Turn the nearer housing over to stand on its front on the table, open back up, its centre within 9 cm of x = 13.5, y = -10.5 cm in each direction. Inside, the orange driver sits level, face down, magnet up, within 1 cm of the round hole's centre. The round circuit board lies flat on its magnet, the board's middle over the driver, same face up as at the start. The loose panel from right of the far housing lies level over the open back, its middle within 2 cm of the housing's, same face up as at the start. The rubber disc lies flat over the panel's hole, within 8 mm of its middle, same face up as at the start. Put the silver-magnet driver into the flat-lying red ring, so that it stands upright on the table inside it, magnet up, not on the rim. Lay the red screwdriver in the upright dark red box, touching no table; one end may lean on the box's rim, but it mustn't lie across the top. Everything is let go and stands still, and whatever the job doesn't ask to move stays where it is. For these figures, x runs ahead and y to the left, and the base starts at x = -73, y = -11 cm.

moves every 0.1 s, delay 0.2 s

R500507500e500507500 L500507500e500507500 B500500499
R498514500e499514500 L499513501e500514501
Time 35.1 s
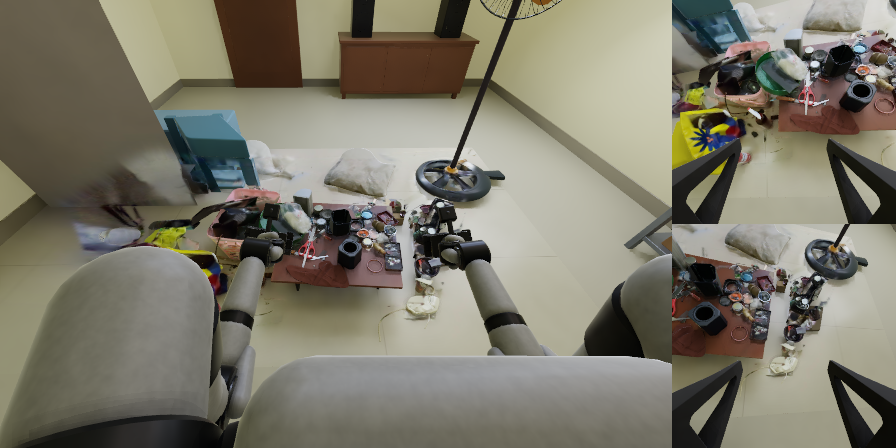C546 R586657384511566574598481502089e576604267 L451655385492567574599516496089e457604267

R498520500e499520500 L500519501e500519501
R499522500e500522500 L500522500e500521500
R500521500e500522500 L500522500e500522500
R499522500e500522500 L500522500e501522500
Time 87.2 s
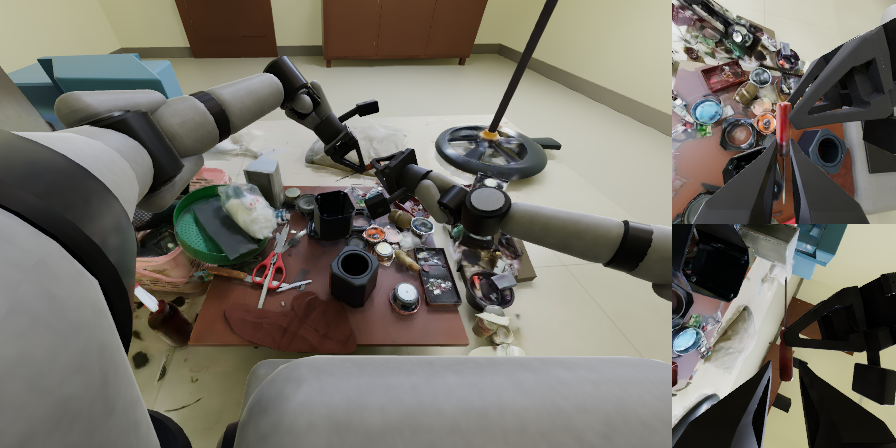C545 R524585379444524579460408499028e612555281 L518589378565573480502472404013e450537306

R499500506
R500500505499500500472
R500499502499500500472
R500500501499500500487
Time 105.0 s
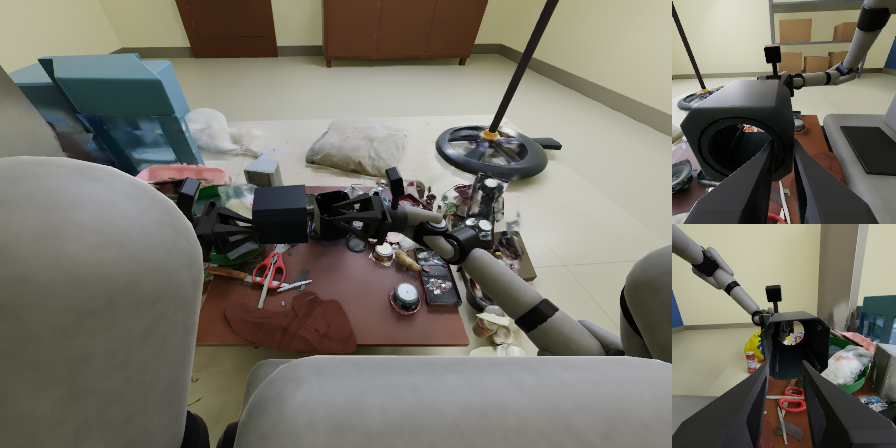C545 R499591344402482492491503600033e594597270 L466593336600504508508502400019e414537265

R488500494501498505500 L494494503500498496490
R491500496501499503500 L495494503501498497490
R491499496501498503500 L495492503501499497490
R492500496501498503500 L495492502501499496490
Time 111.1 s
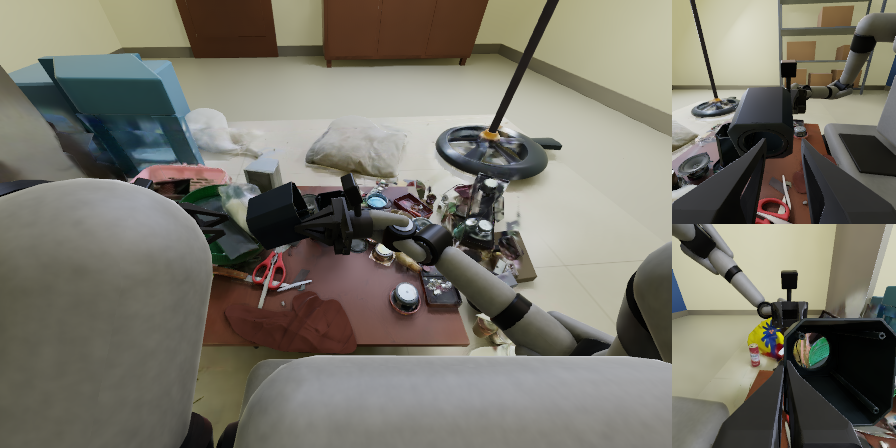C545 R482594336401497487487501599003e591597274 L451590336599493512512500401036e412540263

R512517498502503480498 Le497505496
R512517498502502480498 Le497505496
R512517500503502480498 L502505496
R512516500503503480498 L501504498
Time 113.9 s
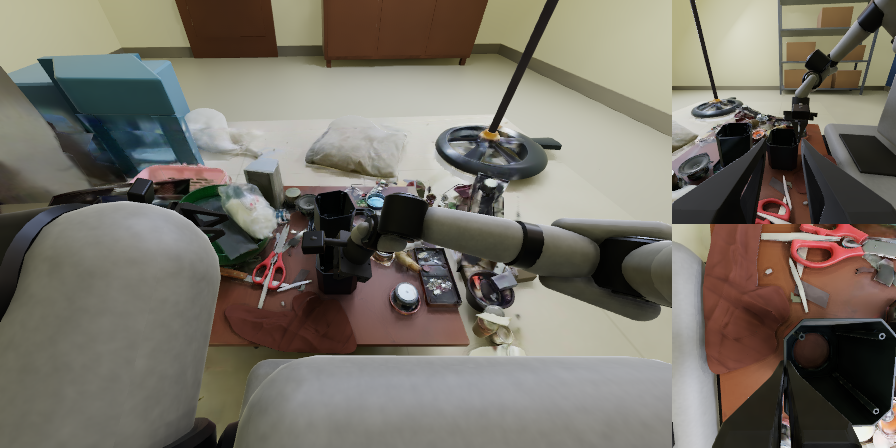C545 R503629331463593502500498600005e593567295 L451590336599493512512500401036e411542261

hold
hold
hold
hold
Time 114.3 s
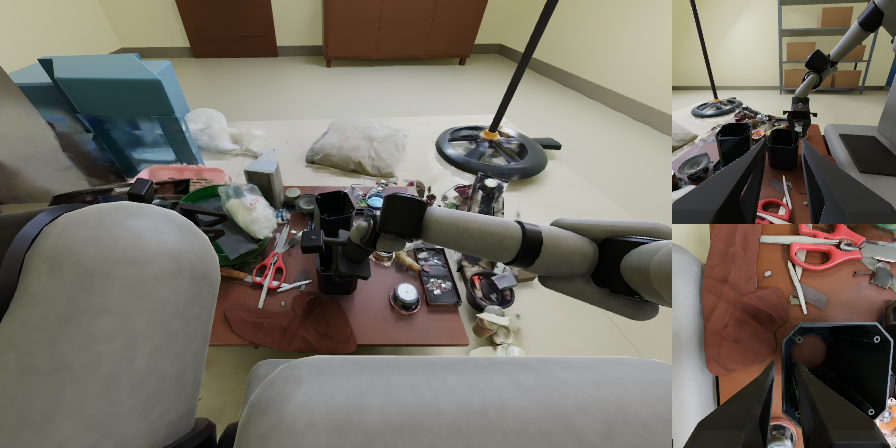C545 R502628332463593503499497600021e593567296 L451590336599492512512500401036e411542261

hold
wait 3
R500485500
R500469500
R507473514500505502500
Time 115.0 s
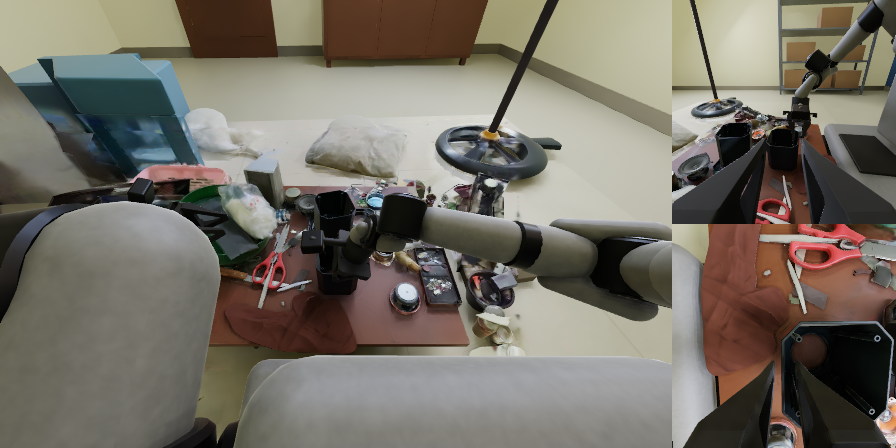C545 R502628332463593503500497600021e593567296 L451590336599492512512500401036e411542261

R518489526500511502500
R524504523498512500500
R525508521497513500540
R523502526498514501540
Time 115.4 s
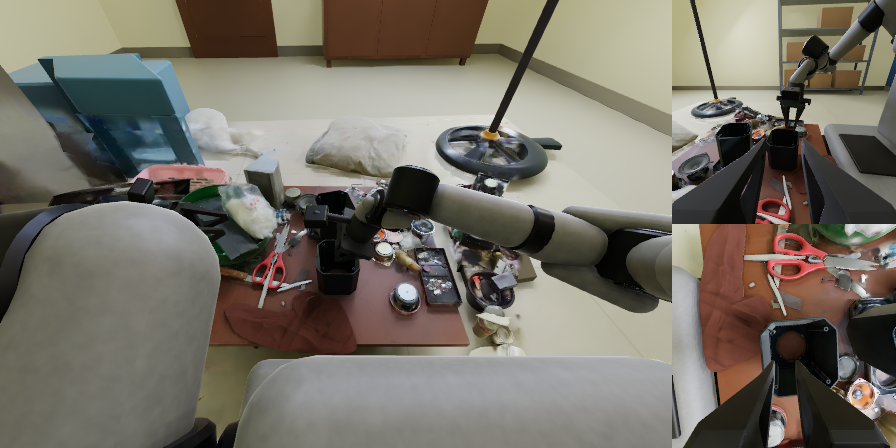C545 R504619339461592508509495599021e594566296 L451590336599492512512500401036e411542261

R522502524499512500540e504501498
R522505522498512500520e503501499
R523503526498514501508
R522501527500513501500
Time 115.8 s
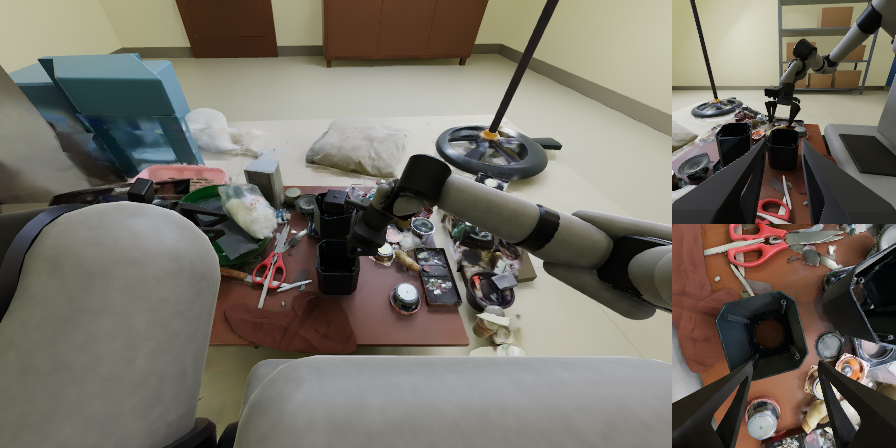C545 R513619348462592513526497596071e595568295 L451590336599492512512500401036e411542261

R518508521499512501500
R518512521498513502500
R516511519498512502500
R514515517498511502500e496508500
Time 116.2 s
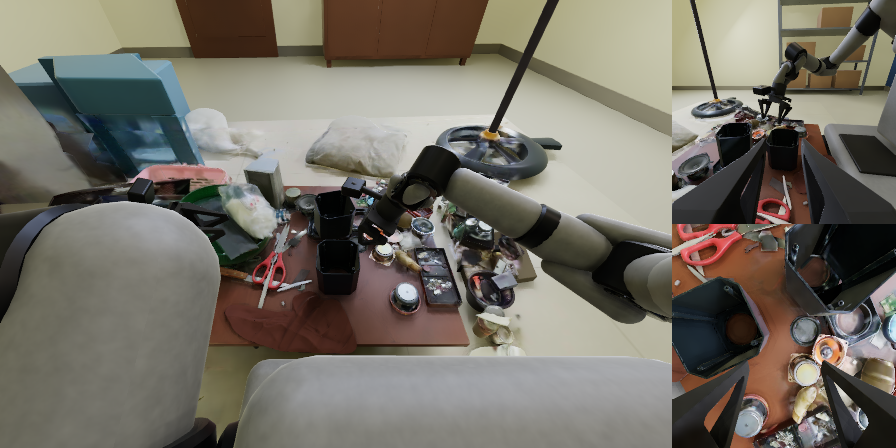C545 R522621360465591521544497590075e595571294 L451590336599492512512500401036e411542261

R511519517499512502500e493510500
R513518518500512501500
R504509509499506502500
R501508506499504502500
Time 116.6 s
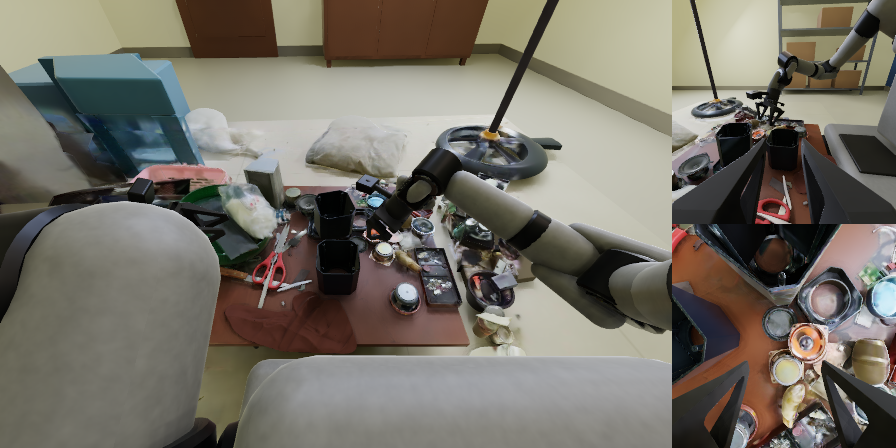C545 R529627368469591526560497580075e593575294 L451590336599492512512500401036e411542261

R504509509500505502500
R505511509500505502500
R503510507499504502500
R503506507500504501500
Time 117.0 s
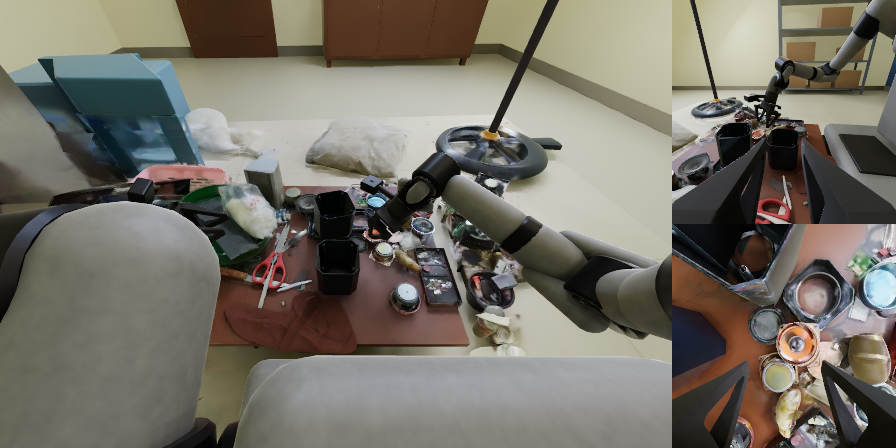C545 R531630371469591528566499575075e591578293 L451590336599492512512500401036e411542261

R503504507501504501500
R503505506501503501500e500498502
R503507505500503501500e501496503
R503506504499502501500
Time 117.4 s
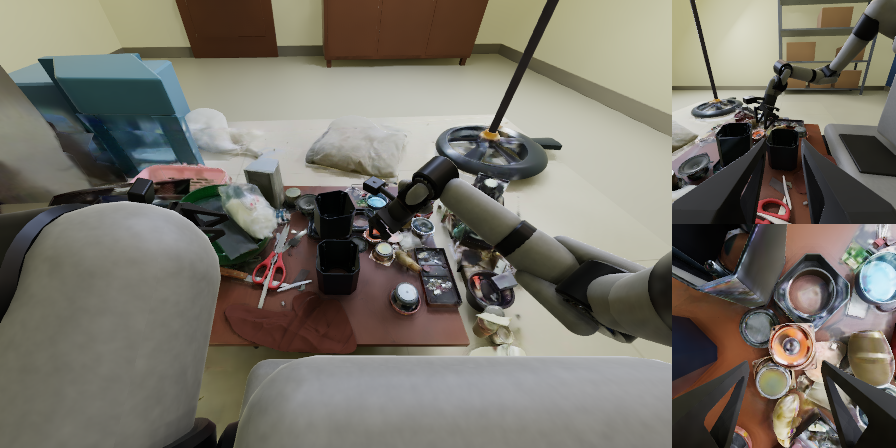C545 R532633373470591529570500572075e590580293 L451590336599492512512500401036e411542261

R502502505500502500500
R501501503
R498500501
hold
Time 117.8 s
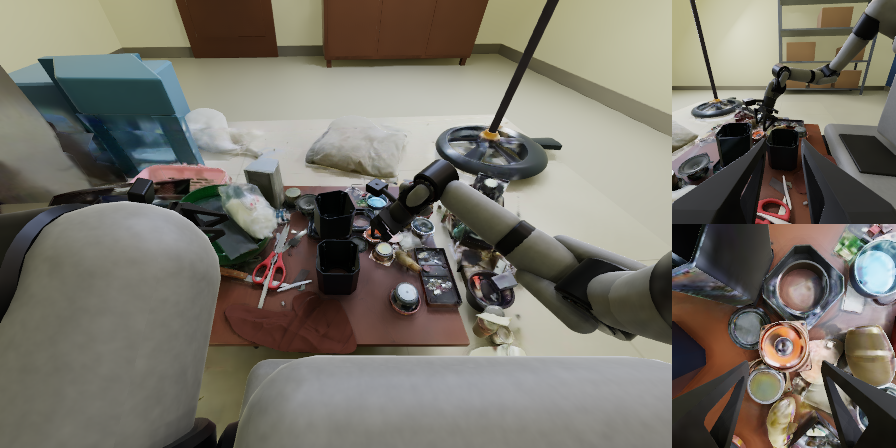C545 R534635374471591530572500569075e589580294 L451590336599492512512500401036e411542261

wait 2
R498503501500498501500
R497505502500496501500
R497506502500495500500
R499507503501495499500
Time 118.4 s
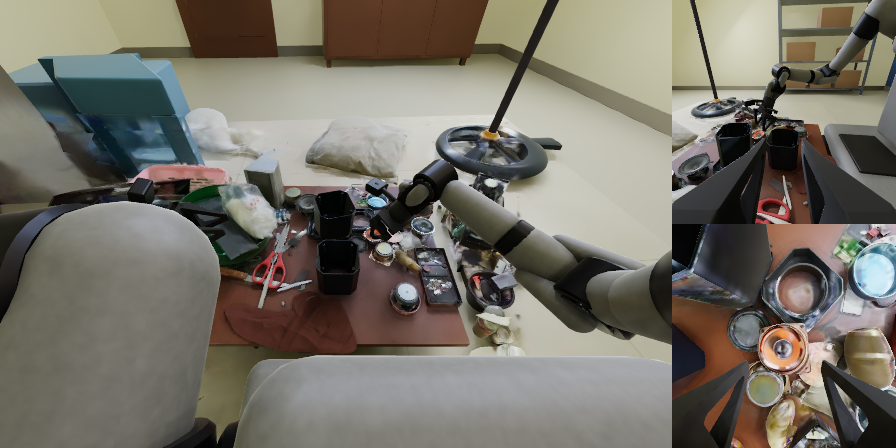C545 R533636375470591530571501570075e589579294 L451590336599492512512500401036e411542261

R499507504501495500500
R499507503500495500500
R502504502500497499500
R501504502
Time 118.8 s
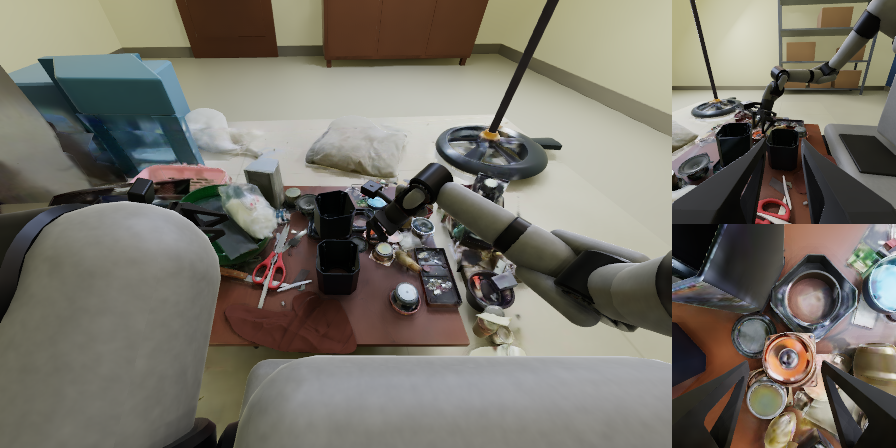C545 R531638376467590528566502575075e589577295 L451590336599492512512500401036e411542261

R499505503
R499509502
R496508501
R494507501
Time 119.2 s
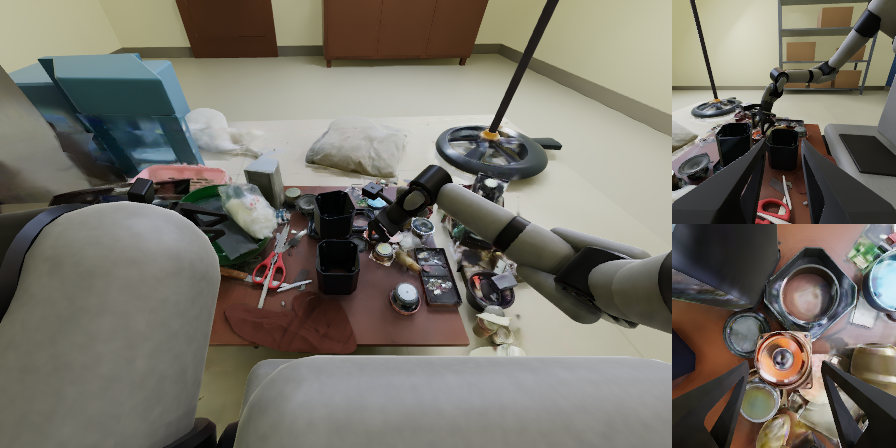C545 R532640377468591527566501575075e589576296 L451590336599492512512500401036e411542261

R495508501
R496508501
R496506501
R497504500500498500470
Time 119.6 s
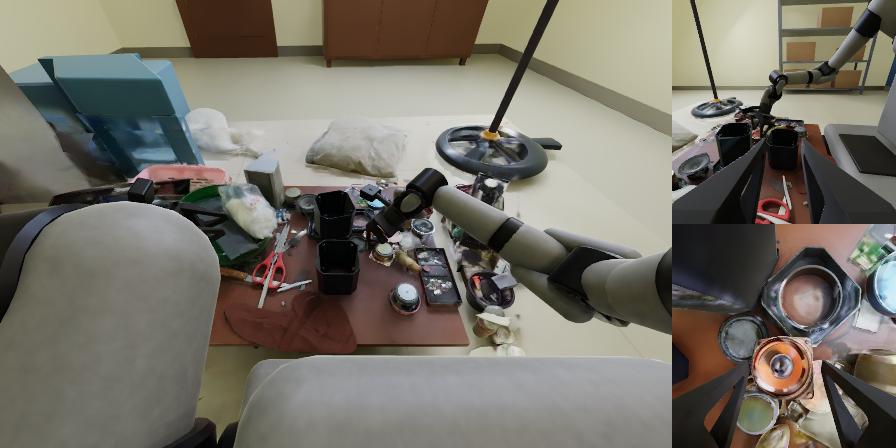C545 R531642378468591528566500575075e587577296 L451590336599492512512500401036e411542261

R498503499500498500470
R499503499500499500482
R500503498500499500483
R500503499500499500483
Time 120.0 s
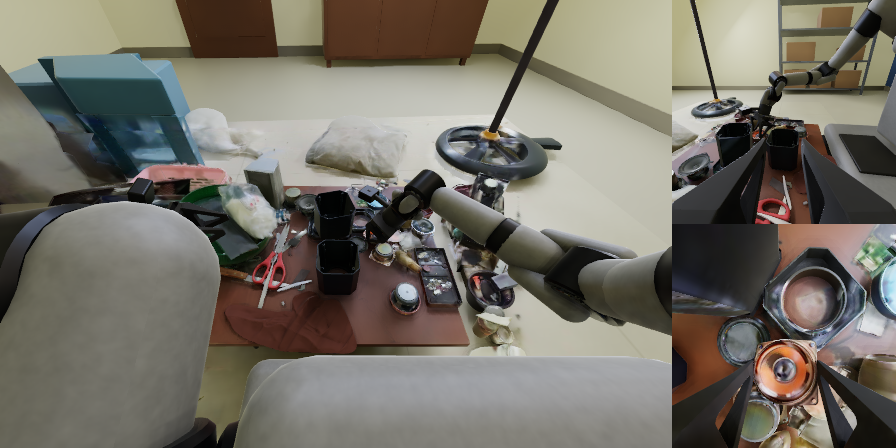C545 R530643378467590528565501576064e586577297 L451590336599492512512500401036e411542261

R500502499
R500502499
R501502499
hold
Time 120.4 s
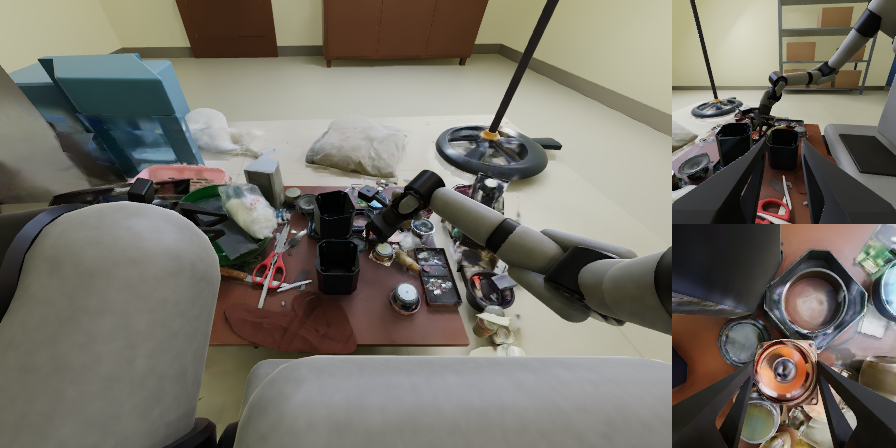C545 R530643378467590528565500576064e586577297 L451590336599492512512500401036e411542261

R500491500 L513502506498502500525
R499481500 L527503512495504499525
R500475501 L536501515495505497513
R500479504 L525497511498504498500
R500484501503499505490 L523499511497503498500
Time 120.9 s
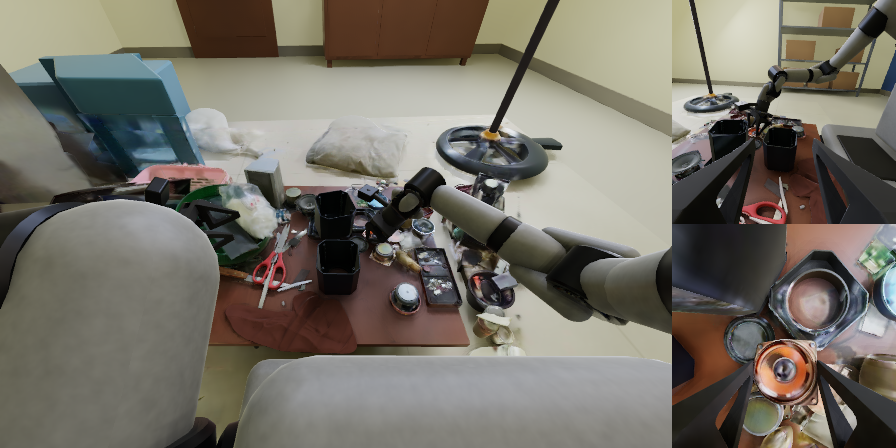C545 R530641377467591526564501577064e587576297 L457592338599493510509494401060e411544262

R500486498504498509490 L528501514495503498500
R500485498505498512490 L535500516495505498500
R502492497503499508490 L525498511498504498500
R501492497503499507490 L524498512498503498500
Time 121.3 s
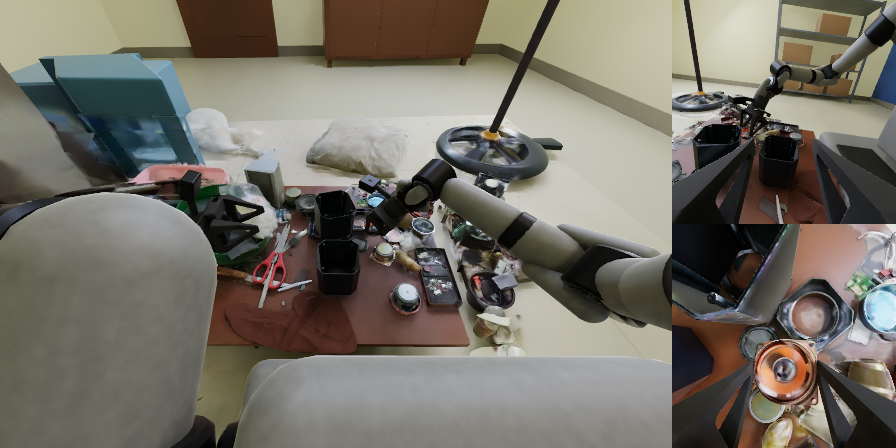C545 R528633377459586530561502579064e591575295 L467593343599491506505486401060e412548265

R497486497504498510490 L528501514496503499500
R497483497505497512490 L534500517495504498500
R501489499504499508490 L522500512497503498500e506517509
R502492498503499508490 L521500512497503499500e506518509
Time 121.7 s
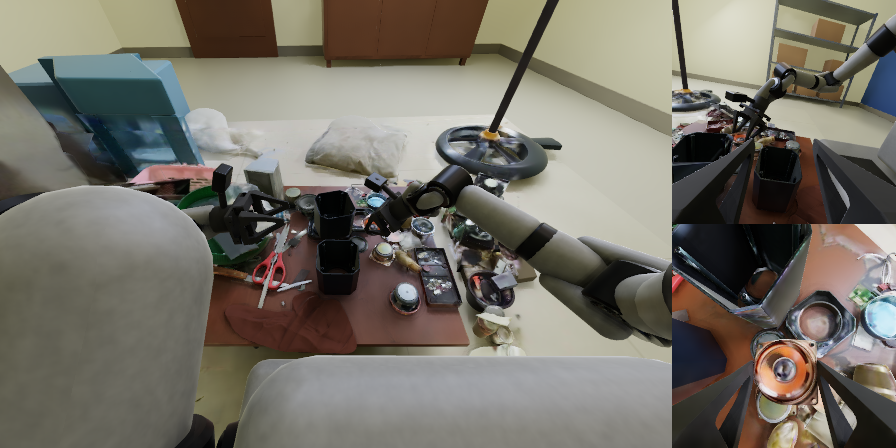C545 R527630375448579532558506581064e596577290 L479593347599489501499480402060e415552270

R498487497504498511490 L527503513495503499500
R498484497505497512490 L536505514494504497500
R500489498504499507490 L524503510496503498500
R501490497503499507490 L522501511497503499500
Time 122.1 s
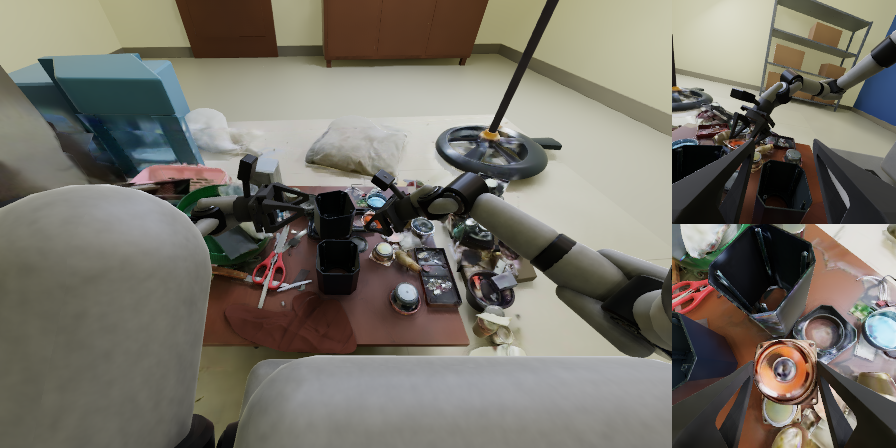C545 R526626374436570534554509584064e600578285 L489592353599487497494475403060e418558275

R498485497505498511490 L527503514495503499500
R499483497506497512490 L535503517494504498500
R500490497503498507490 L525500510497503498500
R499488496504498510490 L510499504
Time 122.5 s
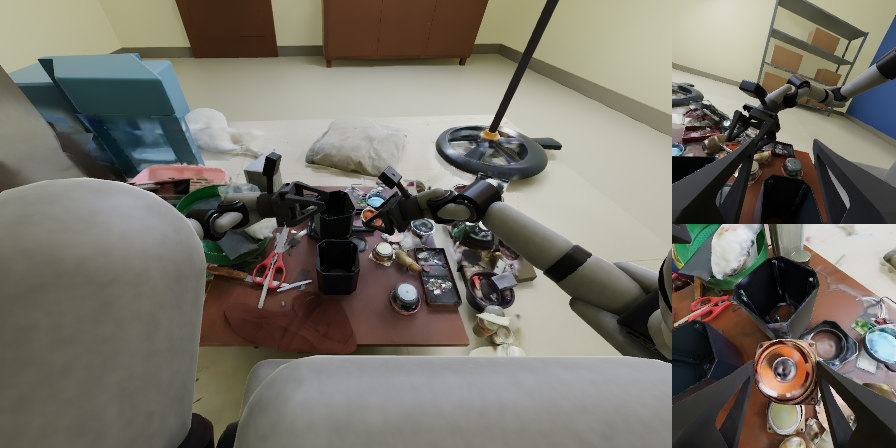C545 R525621372427559535550511586064e603580281 L499594358599485494490468406060e423564280

R496478495507497516490 L500502501
R497476493508496518490 L499502501
R497480491507495518490 L499502501
R497479492507495518490 L499502501
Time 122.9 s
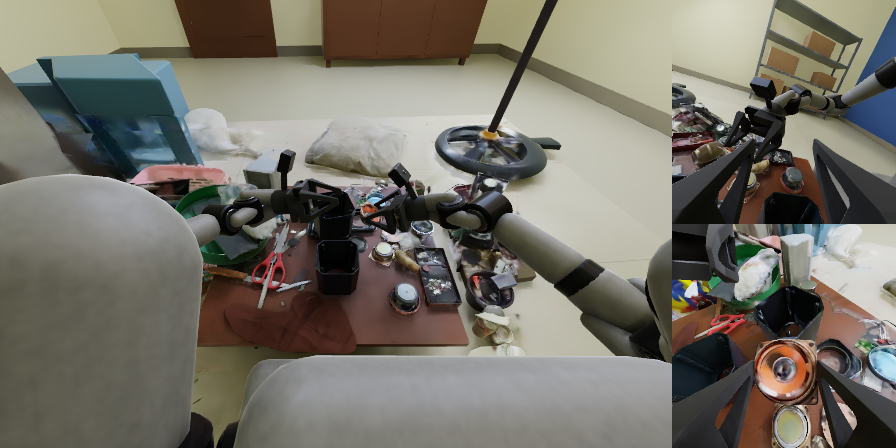C545 R523615370416542535544512589064e605583276 L504593360598483492487467406060e426566284

R497477493508496518490 L499502501
R497477493508496518490 L500502500
R497478493507496518490 L501502499
R496477494507496519490
